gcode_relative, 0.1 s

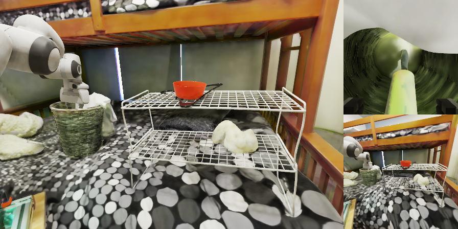R 297 649 245, -13 -7 -99, 50 -87 0, 78. Camera 251 -450 491, 50 82 -30, 85 -53 -4

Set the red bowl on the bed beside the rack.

G91 G1 X0.3 Y0.3 Z23.4 A0.7 B-1.0 C0.4 S77.8
